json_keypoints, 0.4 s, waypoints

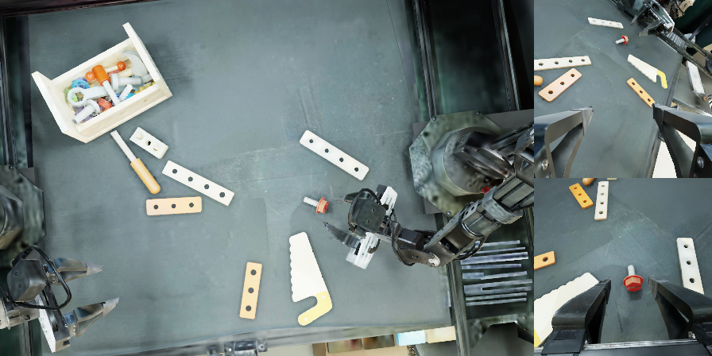R -67 -197 76, 40 72 -57, 85 -53 -6, 44. L -143 209 196, 17 -86 -49, -81 -40 43, 61. Camera -76 -63 1097, 9 -2 -100, -12 -99 0
{"right": {"points": [-115.0, -283.3, 144.7, -94.0, -180.3, 78.5, -39.4, -214.1, 74.5]}, "left": {"points": [-163.7, 312.2, 254.5, -175.9, 193.1, 213.4, -110.8, 225.6, 178.8]}}

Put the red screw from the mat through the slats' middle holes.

{"right": {"points": [-112.6, -296.8, 124.9, -92.7, -195.1, 56.5, -36.8, -225.7, 56.9]}, "left": {"points": [-163.6, 312.2, 254.4, -175.7, 193.1, 213.3, -110.6, 225.7, 178.7]}}
